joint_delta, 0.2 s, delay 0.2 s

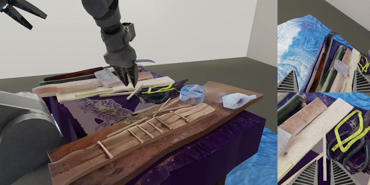R joints 22 -14 -147 -79 127 -5 -11, 599 -34 50, 39 27 -88, 56 -83 -1, 24. L joints 114 -15 -28 -167 -57 72 26, 355 280 251, 77 2 -64, 33 -87 37, 119. Camera 228 -706 348, 47 78 -40, 86 -52 0

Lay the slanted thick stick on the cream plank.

R493502499508497501504502
